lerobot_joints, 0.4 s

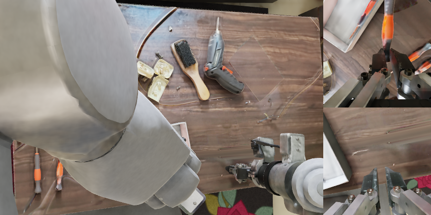R joints -29 20 -57 116 117 -19 53, 203 -274 92, 0 0 -100, -5 -100 0, 13. L joints -25 -90 115 -103 -42 26 6, 233 -48 101, -3 -22 -97, -70 70 -13, 10. Camera 306 200 867, 6 -35 -93, -2 -94 35
{"right_j1.pos": -29.4, "right_j2.pos": 20.4, "right_j3.pos": -57.0, "right_j4.pos": 116.2, "right_j5.pos": 117.4, "right_j6.pos": -19.1, "right_j7.pos": 52.7, "right_grip.pos": 14, "left_j1.pos": -24.7, "left_j2.pos": -90.4, "left_j3.pos": 114.6, "left_j4.pos": -103.5, "left_j5.pos": -41.7, "left_j6.pos": 25.6, "left_j7.pos": 5.7, "left_grip.pos": 12}

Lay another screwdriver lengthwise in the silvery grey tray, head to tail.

{"right_j1.pos": -29.4, "right_j2.pos": 20.6, "right_j3.pos": -56.8, "right_j4.pos": 116.1, "right_j5.pos": 117.4, "right_j6.pos": -19.2, "right_j7.pos": 52.9, "right_grip.pos": 15, "left_j1.pos": -22.0, "left_j2.pos": -91.8, "left_j3.pos": 111.1, "left_j4.pos": -99.1, "left_j5.pos": -18.9, "left_j6.pos": 23.5, "left_j7.pos": 21.9, "left_grip.pos": 4}
